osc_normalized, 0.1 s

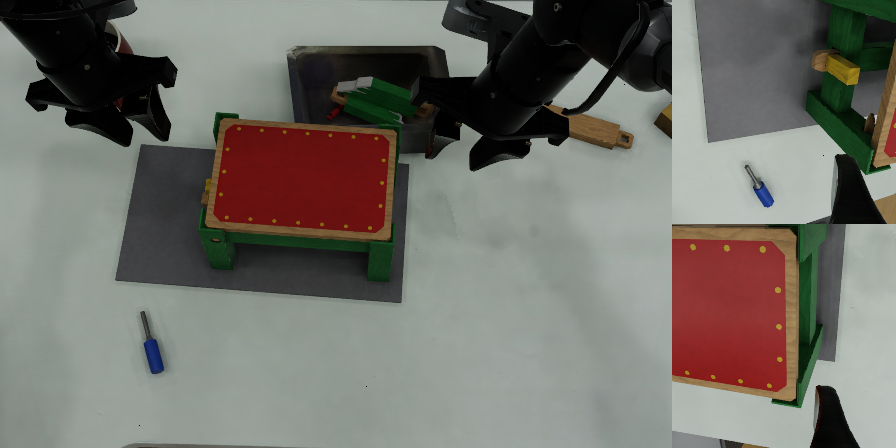R 392 -81 188, -5 32 -94, -9 -94 -32, 39. L 410 218 187, -10 -36 -93, -2 -93 36, 34. Camera -23 23 955, 40 1 -92, 2 -100 0

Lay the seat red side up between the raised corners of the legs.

done
